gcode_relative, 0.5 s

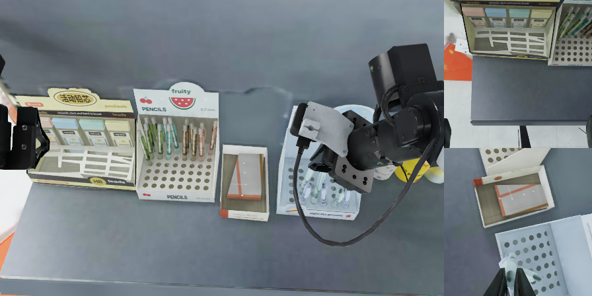R 323 -132 200, 30 44 -85, 93 -32 16, 9. L 276 287 324, 49 -2 -87, -1 -100 1, 98. Camera 10 16 706, 56 0 -83, 0 -100 0

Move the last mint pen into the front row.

T1 G91 G1 X1.1 Y1.0 Z-13.7 A-0.9 B1.2 C4.2 S0.0
T2 G91 G1 X0.0 Y0.0 Z0.0 A0.0 B0.0 C0.0 S98.2
